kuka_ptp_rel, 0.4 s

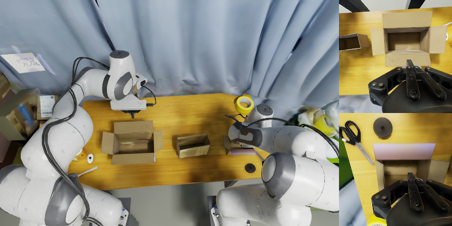R joints 5 -16 -24 -164 -12 150 -9, 343 -401 120, 2 1 -100, 1 100 1, 0. L joints -20 -20 2 -130 -3 102 -19, 387 169 347, -14 0 -99, 0 100 0, 0. Camera -134 10 1202, 53 -2 -85, -2 -100 0

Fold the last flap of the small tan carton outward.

R: PTP_REL {A1 -1.67, A2 2.36, A3 -4.32, A4 2.98, A5 0.80, A6 -0.40, A7 -6.89}
L: PTP_REL {A1 0.00, A2 0.00, A3 0.00, A4 0.02, A5 0.00, A6 -0.15, A7 0.00}
L: GRIP(0.4)
